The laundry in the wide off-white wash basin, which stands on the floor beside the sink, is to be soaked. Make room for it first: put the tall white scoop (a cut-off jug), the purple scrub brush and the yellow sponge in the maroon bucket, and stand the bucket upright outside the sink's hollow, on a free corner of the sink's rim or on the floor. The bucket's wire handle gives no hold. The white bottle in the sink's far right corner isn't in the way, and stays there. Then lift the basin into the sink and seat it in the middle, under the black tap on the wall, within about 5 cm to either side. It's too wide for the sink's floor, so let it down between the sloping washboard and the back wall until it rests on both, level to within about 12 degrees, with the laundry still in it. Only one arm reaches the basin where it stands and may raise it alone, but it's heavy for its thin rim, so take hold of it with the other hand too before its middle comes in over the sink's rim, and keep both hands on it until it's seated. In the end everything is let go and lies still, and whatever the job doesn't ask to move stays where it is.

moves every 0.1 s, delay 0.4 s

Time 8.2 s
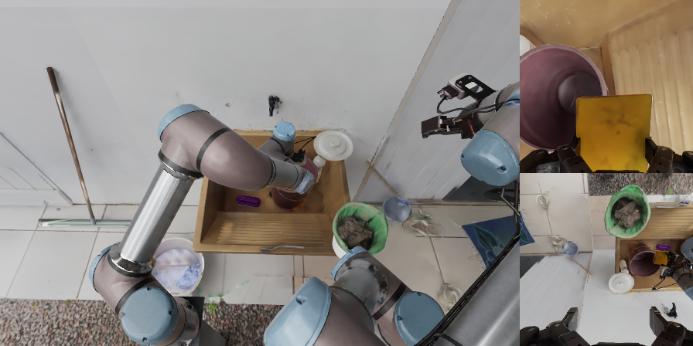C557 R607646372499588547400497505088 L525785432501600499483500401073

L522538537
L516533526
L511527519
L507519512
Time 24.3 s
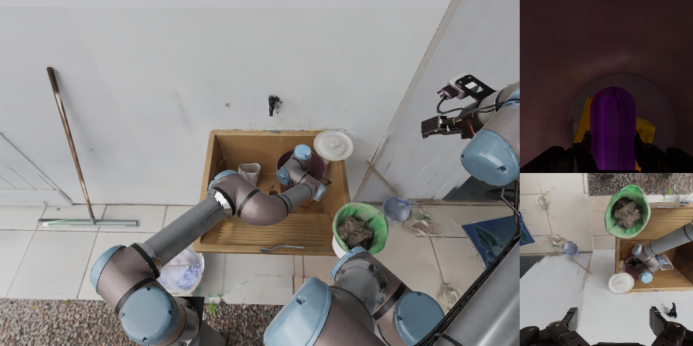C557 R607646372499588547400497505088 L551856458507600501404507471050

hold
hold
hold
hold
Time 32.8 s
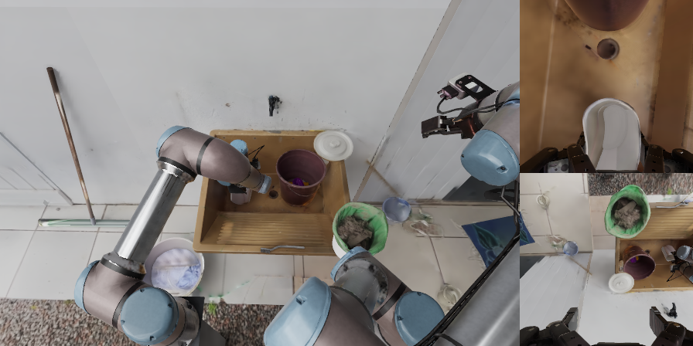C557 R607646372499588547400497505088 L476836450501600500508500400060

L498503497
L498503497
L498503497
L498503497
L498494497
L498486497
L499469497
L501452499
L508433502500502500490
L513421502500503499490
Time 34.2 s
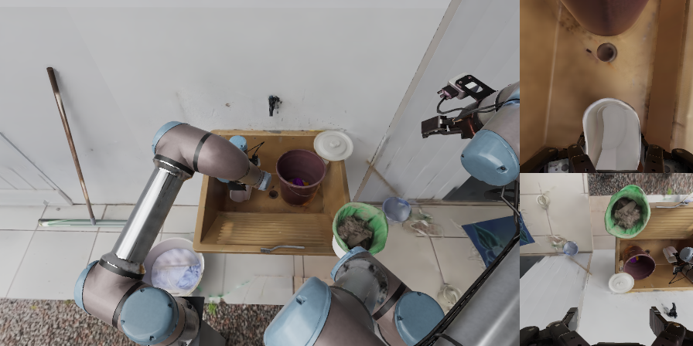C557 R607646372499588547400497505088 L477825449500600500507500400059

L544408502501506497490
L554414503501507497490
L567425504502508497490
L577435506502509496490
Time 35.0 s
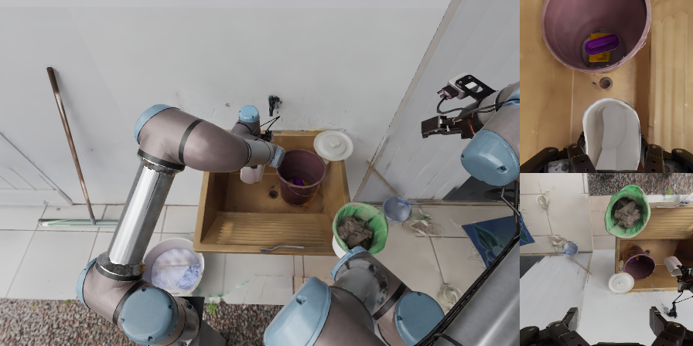C557 R607646372499588547400497505088 L496783451504600502497502400059

L591486506502509497490
L585488505502508497490
L573491504502507498490
L563492504501506498490
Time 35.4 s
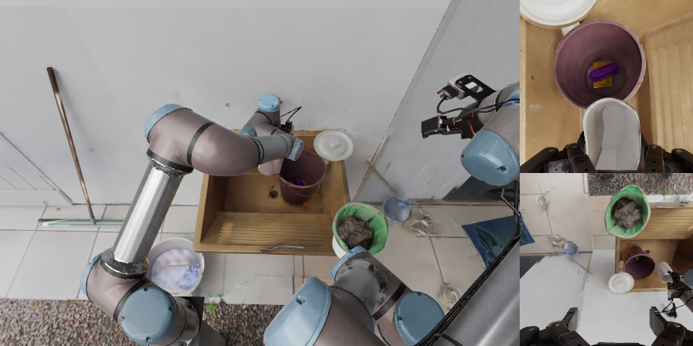C557 R607646372499588547400497505088 L518774454508600503490504401059

L549494503501505498490
L538496502501504499490
L525497501
L515499500
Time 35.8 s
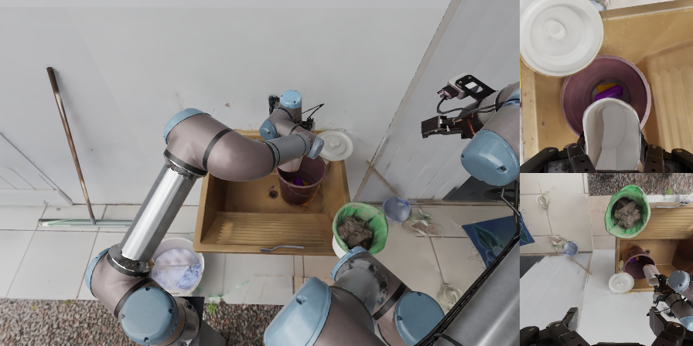C557 R607646372499588547400497505088 L539771456510599505483507402059

L508500500
L503500500
hold
hold
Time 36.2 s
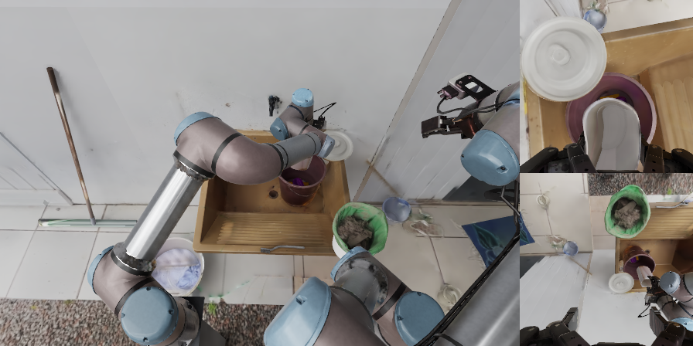C557 R607646372499588547400497505088 L546770457511599505481508402059

hold
hold
L500508500
L500516500
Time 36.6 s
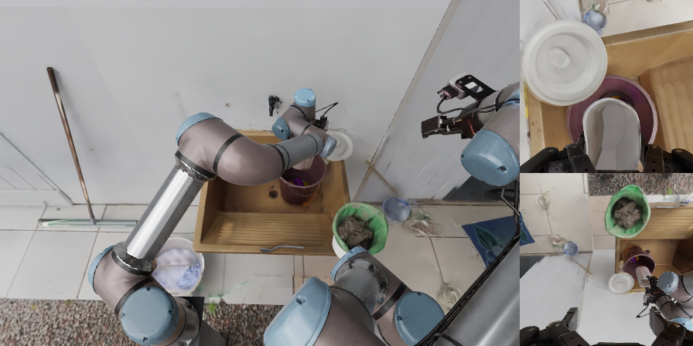C557 R607646372499588547400497505088 L547770457511599505480508402059

L500531500
L500543501
L500556501
L499565502
L499571502
L499575502
L499573502
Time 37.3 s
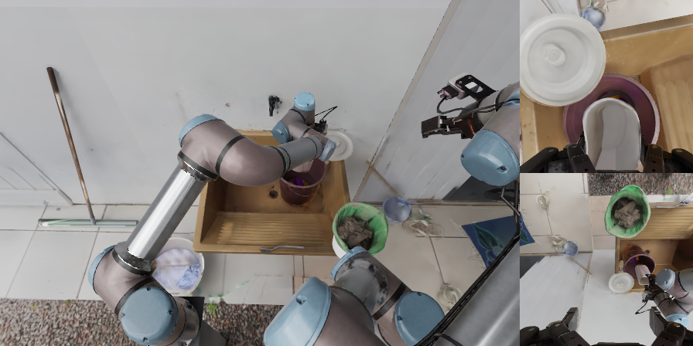C557 R607646372499588547400497505088 L547780457511599505480507402059

L499571502
L499564501
L499557501
L499551501
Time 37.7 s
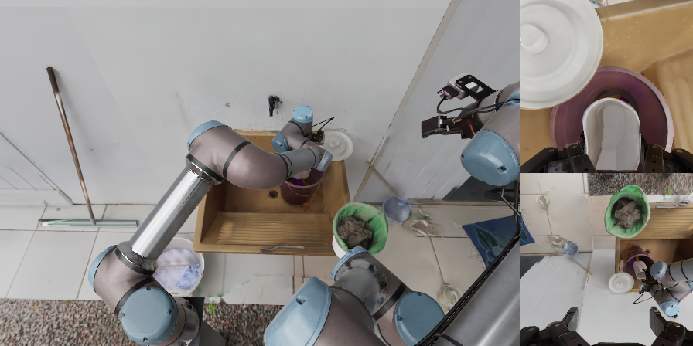C557 R607646372499588547400497505088 L547795457511599505480507402059

L500546501
L500537501
L500529501
L500519501500499499521
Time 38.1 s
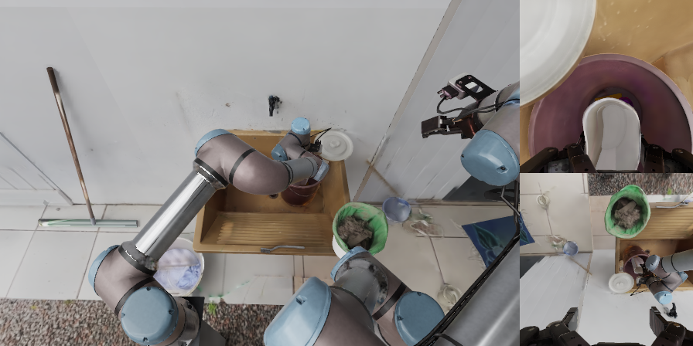C557 R607646372499588547400497505088 L547811457511599505480507402059

L500513501500499499521
L500507501500499499521
L500504501500499500521
L500502501500500500520
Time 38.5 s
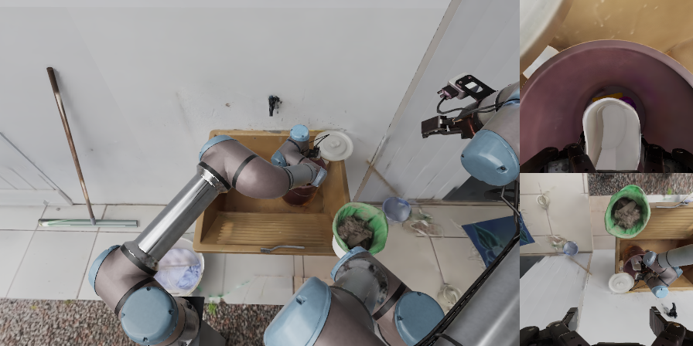C557 R607646372499588547400497505088 L547819457511599505480507402059

L500501501500500500507
L499500500
hold
hold
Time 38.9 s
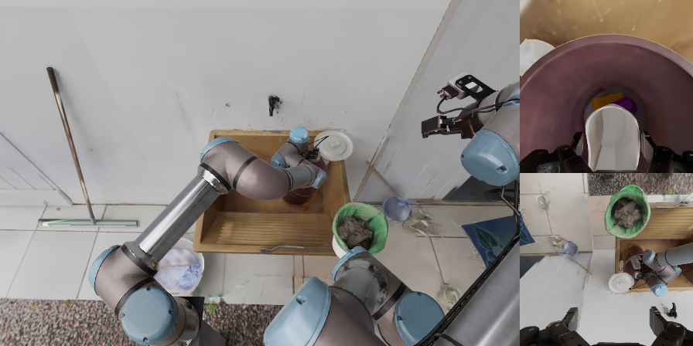C557 R607646372499588547400497505088 L547821458511599505481507402080

R496508504499499499500 L499492500
R491515508499498499500 L500484500
R485528514498496498500 L500467500
R479538519497495497500 L500451500
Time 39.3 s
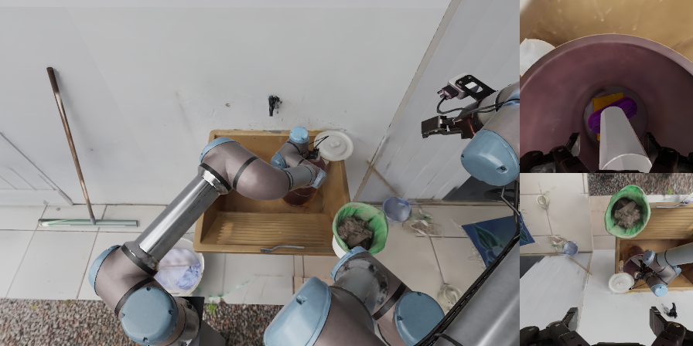C557 R607646372499588547400497505088 L547821458511599505481507402080

R471553527496493496494 L490436495
R464565533495491495494 L480424490
R457578539493489494490 L464416484
R451587543493488493490 L451411478
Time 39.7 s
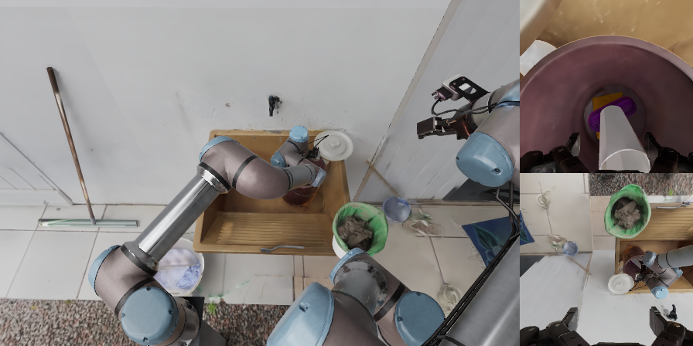C557 R604650374500589546400498503088 L547817457511599505481507402080

R447593546492487493490 L436415473500502500500
R445596547492487493493 L424420469500503501500
R444598548492487493491 L413433465500505501500
R444599548492486493494 L405444463500506501500
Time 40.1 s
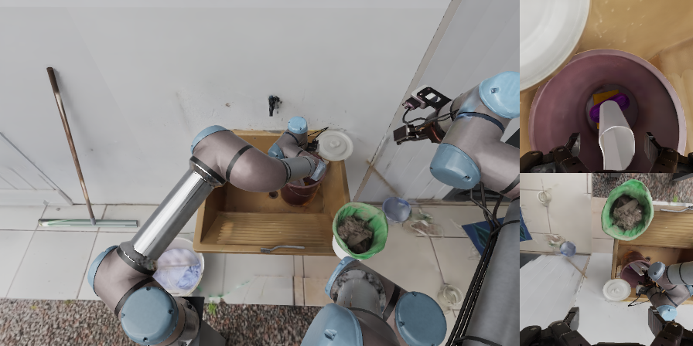C557 R596666382500591542400503495082 L541800455511599505481507402080

R443599548492486493491 L398459462500506501493
R443599548492486493493 L394470461500507502493
R443599547492486494491 L391480461500507502491
R444599547491486494493 L390487461500508502490
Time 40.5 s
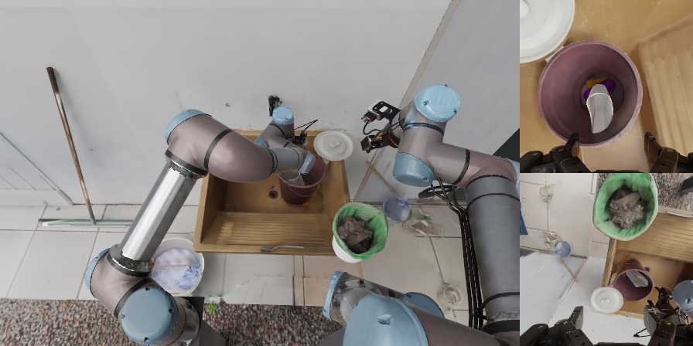C557 R581692395502594535402508482074 L519780446510599504477506403080

R444598548492486494491 L389491461501508502492
R444599549492486494493 L389493461501508502500
R444599549492486495491 L389494461501508502494
R444599549491485495493 L388495461500508502495
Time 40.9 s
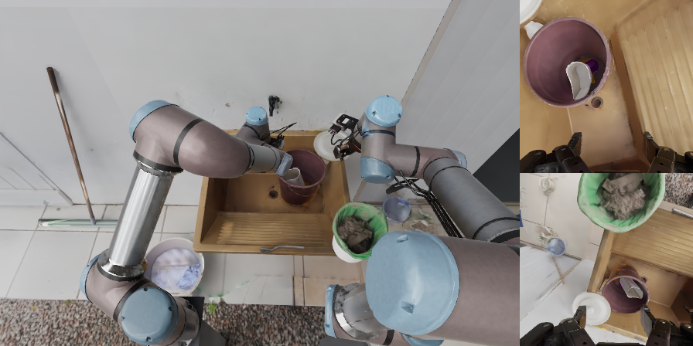C557 R569712405503595530405512471067 L497775437509600503472506404073

R445599548491485495492 L388495461500508502495
R446600548491485496493 L388495461500509502495
R448600546491485496492 L388495461500509502495
R450600544492485496494 L388495461500509503495
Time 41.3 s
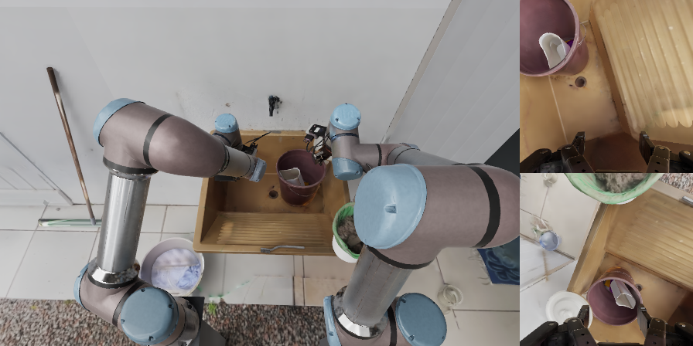C557 R555736417504597524410514460061 L470774427507600503466505406068

R454597540492486496493 L388495461500508503494
R458595537492487497495 L388496461500508503495
R464587531493488497500 L388496461500508502494
R469581526493489498500 L388496461500508502495
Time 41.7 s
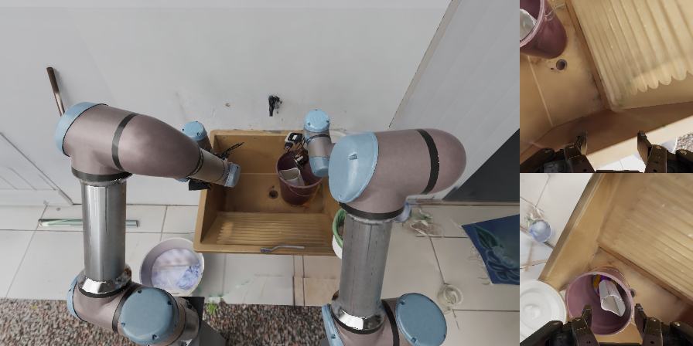C557 R543759428505598517416513448055 L443773417506600502459504409064

R476570520494490498500 L390496462500508502495
R482561515495492498500 L391496462500508502500
R487548510496493499500 L396496464499508502495
R491537507497495499500 L401496466499508502500
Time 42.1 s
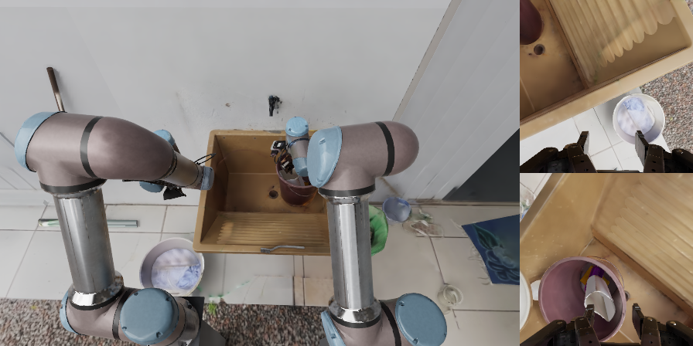C557 R533781437507599511422512438049 L416773407504600501453503412058

R494525504498497499500 L411496469499507502500
R497515502 L420496473500506502500
R498509501 L435496478500505501500
R499505500 L448497483500504501500
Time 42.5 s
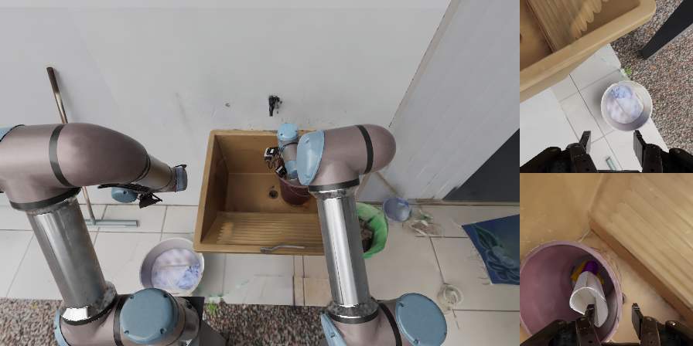C557 R528795440507599508427511433049 L390772397502600500447501415054

R499503500 L458498486500503501500
L464498488
L475499492
L483499495
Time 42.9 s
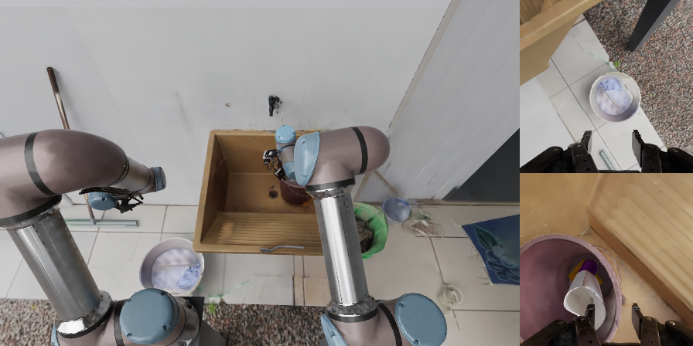C557 R528799441508599507428511432049 L371771390501600500442500418052

L491500497
L495500499
L498500500
hold
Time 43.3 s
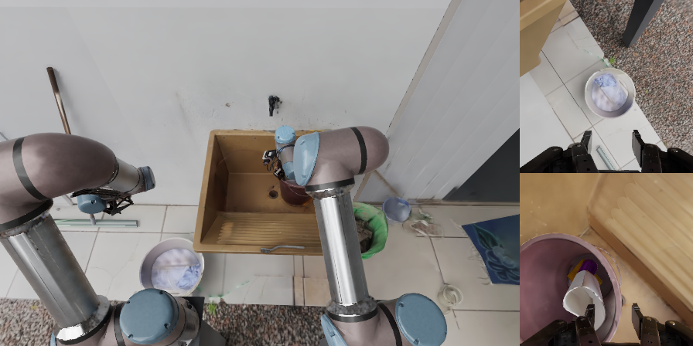C557 R528799441508599507428511432049 L364771387500600500441500419052

hold
hold
hold
R505504496500493501500
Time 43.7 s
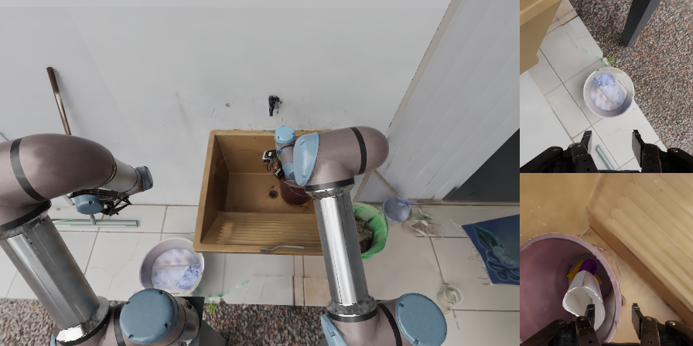C557 R527799441508599507428511431049 L363771387500600500441500419052

R510508491500486501500
R517517484500475501500
R524523479500466500500
R522529481500469500500
R519534485500474500500
R513536491500483500500
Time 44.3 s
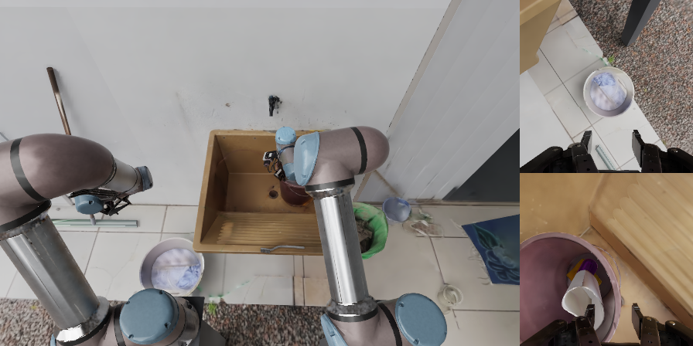C557 R529800439507599507433510426049 L363771387500600500441500419052

R509536496500490500500
R505531498500495500500
R503526500
R502518501500499500460
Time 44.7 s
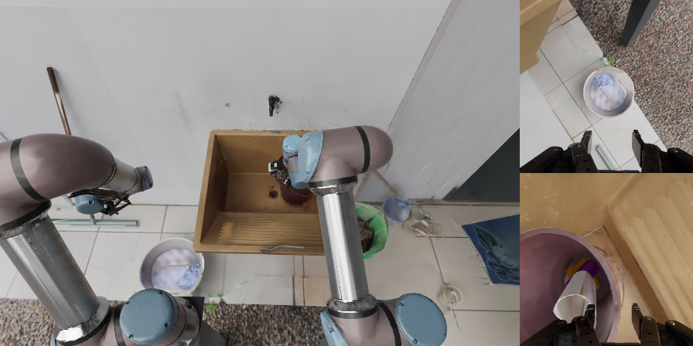C557 R534807436505599509453510412049 L363771387500600500441500419052

R502513501500499500460
R501508501500500500460
R501505501
R501502501500500500460
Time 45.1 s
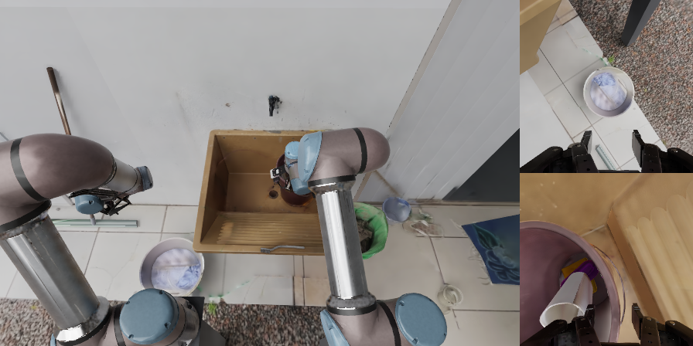C557 R535814435505599509457510410049 L363771387500600500441500419052

R501501501500500500473
R501501501500500500488
R501501501500500500490
R501501500500500500490
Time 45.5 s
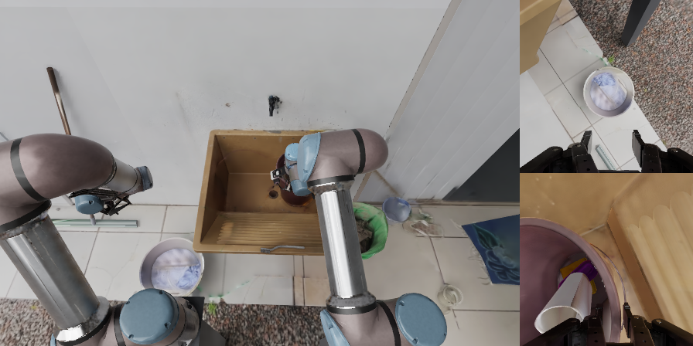C557 R535816435505599509458510410012 L363771387500600500441500419052

R501500500500500500490
hold
hold
hold
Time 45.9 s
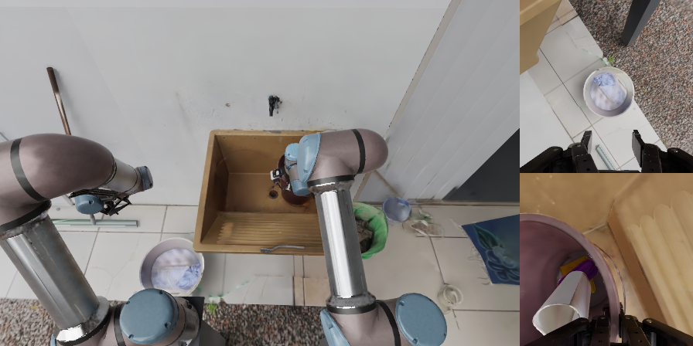C557 R535816435504599509458510410011 L363771387500600500441500419052

hold
R495497497
R490494495
R482489491
R474484488
R465477486
R457472483
R456462479
R456452477
R470435475
R483420475
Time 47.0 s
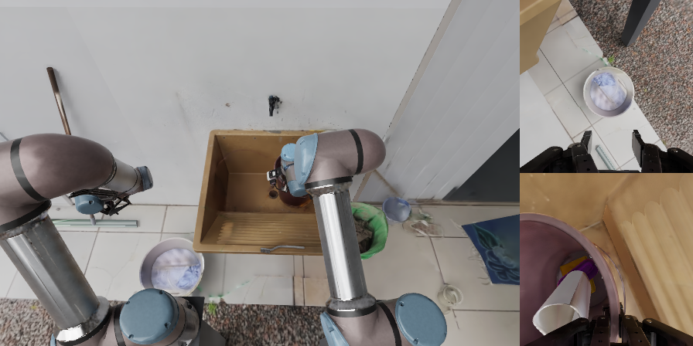C557 R529813432505600509458510410011 L363771387500600500441500419052

R495406474
R503397474
R508391473
R510388472
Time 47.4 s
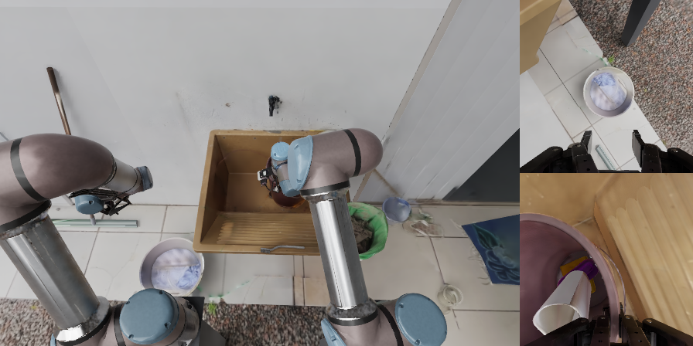C557 R520801426505600509458510410011 L363771387500600500441500419052

R518388470
R524389469
R539398466501499500490
R553406463501498500490
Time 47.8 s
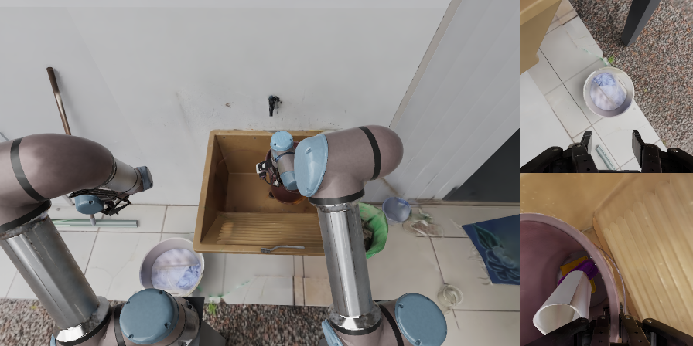C557 R521776420505600509458510410011 L363771387500600500441500419052

R571423460500497500490
R585438459500496500490
R596456459500495500490
R603470459500494500490
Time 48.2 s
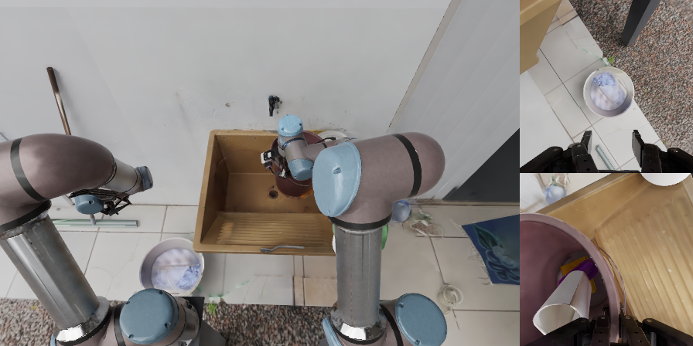C557 R528751414505599509458510410011 L363771387500600500441500419052

R608481459500494500490
R610488459500494500490
R611493460501494500490
R612496460501494500490
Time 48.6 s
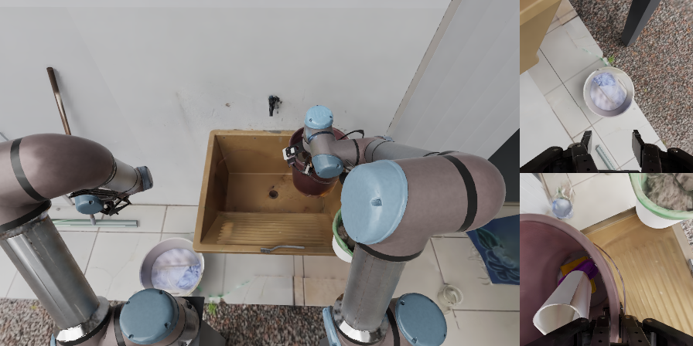C557 R550737405504599509461510408011 L363771387500600500441500419052

R612499461501494500490
R612502461501494500490
R612505461501494500490
R612507461500494500490
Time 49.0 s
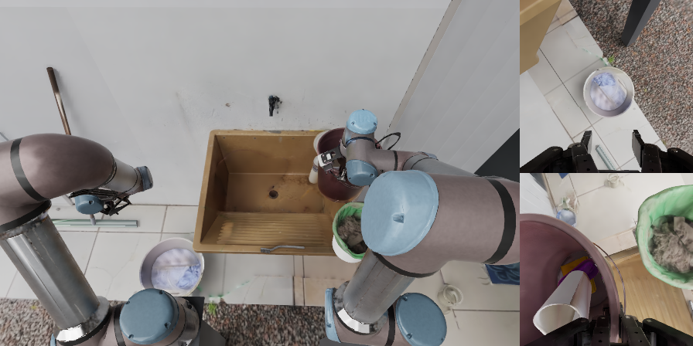C557 R577734396504600509466510407011 L363771387500600500441500419052

R611511461500494500490
R611514461500493500490
R609524462500494500490
R606535463500494500490
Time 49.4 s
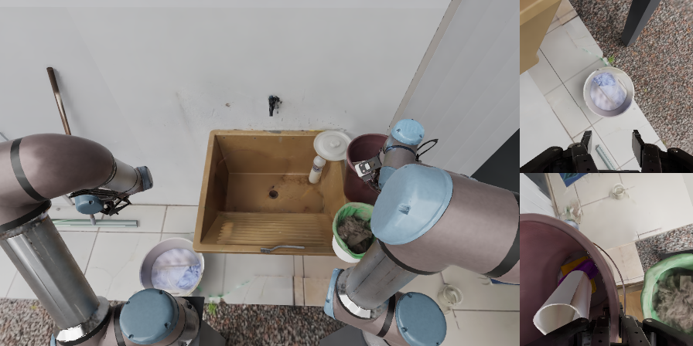C557 R605735388503599510470510405011 L363771387500600500441500419052

R598552465501495500490
R591566468501495500490
R577582473501496500490
R565595476500497500490
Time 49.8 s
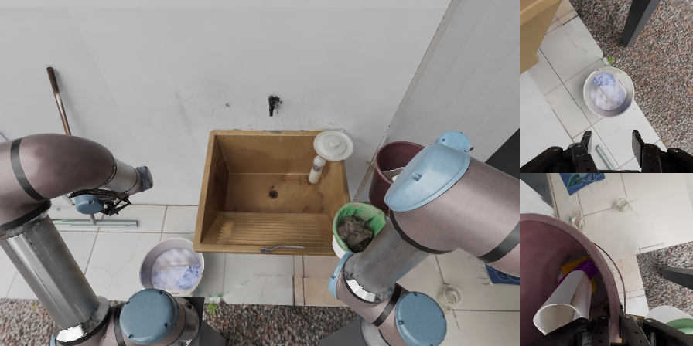C557 R632739380503600509475510404011 L363771387500600500441500419052

R549605482
R538612487
R527617490
R521620492
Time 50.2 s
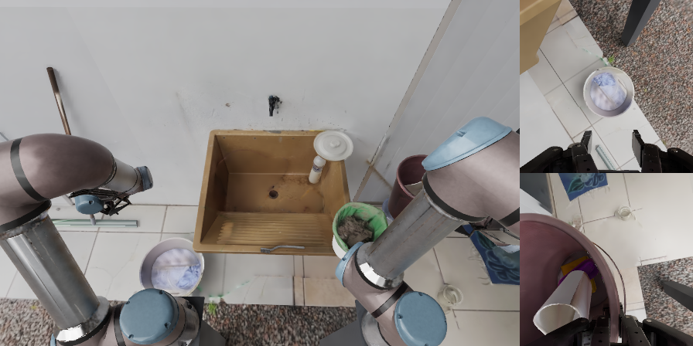C557 R653756373502599510479510403011 L363771387500600500441500419052

R517622493
R515622494
R514623495
R514623495
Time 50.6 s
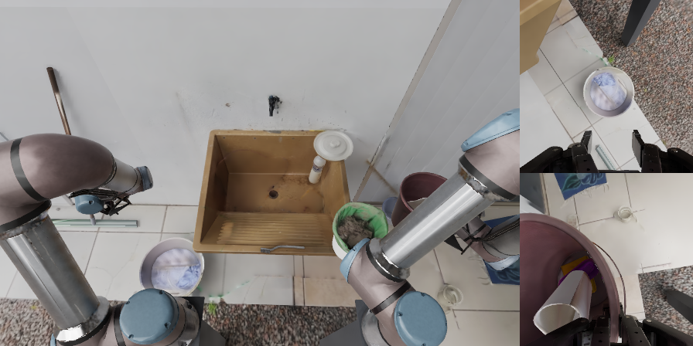C557 R663787370502600510480510403011 L363771387500600500441500419052

R514623495
R514623495
R513623495
R513623495
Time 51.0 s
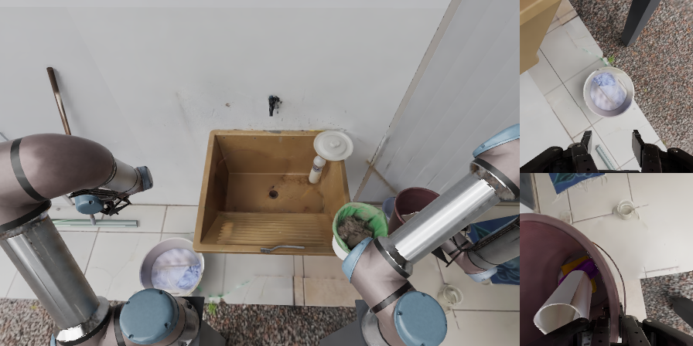C557 R667813369502600510480510403011 L363771387500600500441500419052

R513622495
R513622495
R513616495
R513611495
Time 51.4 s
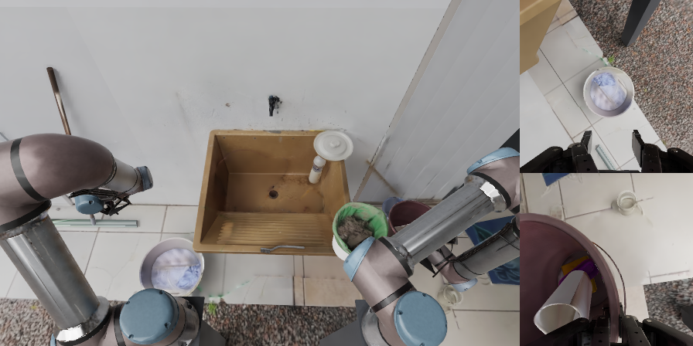C557 R671843368502600510480510403011 L363771387500600500441500419052

R511599496
R510590496
R508573497
R506560498
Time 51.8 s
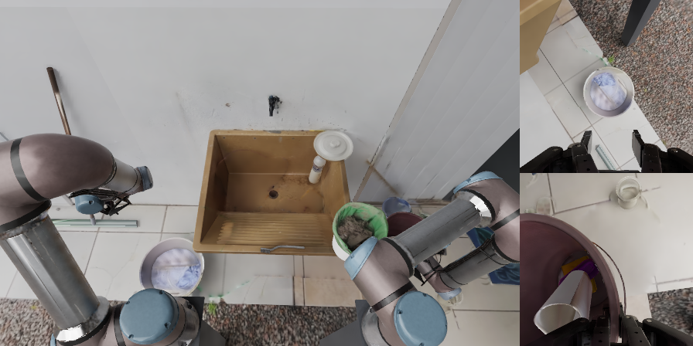C557 R674872367502600510480510403011 L363771387500600500441500419052

R505548499
R504539499
R503527500
R502517500
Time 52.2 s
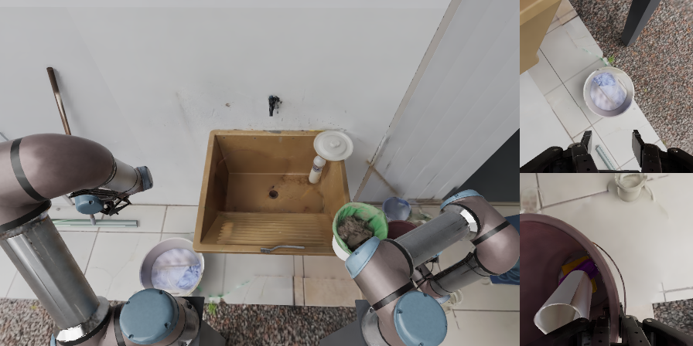C557 R677894366502600510480510403011 L363771387500600500441500419052

R501509500
R501504501
hold
hold
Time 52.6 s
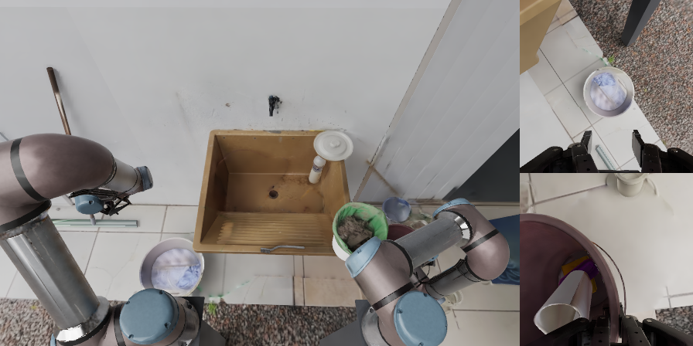C557 R677902366502600510480510403011 L363771387500600500441500419052

hold
hold
hold
hold
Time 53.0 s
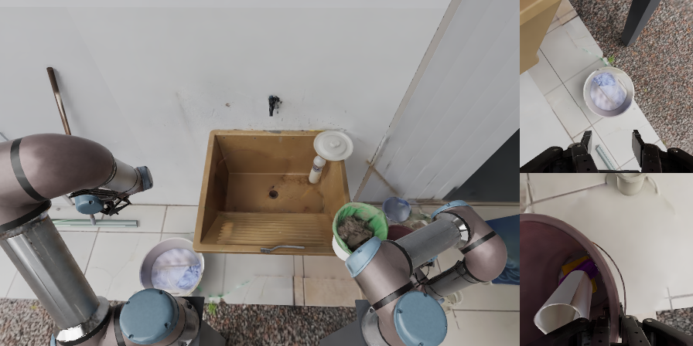C557 R678903366502600510480510403011 L363771387500600500441500419052

R500506500
R500513500
R500522500
R499530500
R499531500
R499530500
R499524499
R499519499
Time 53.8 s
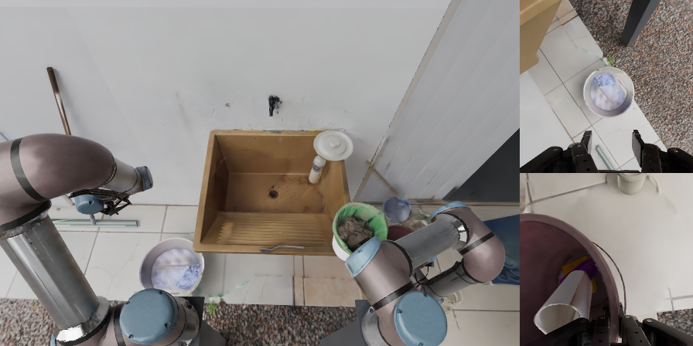C557 R678906366502599510480510403011 L363771387500600500441500419052

R500514499500500500535
R500510499500500500535
R500506500500500500535
R500504500500500500535
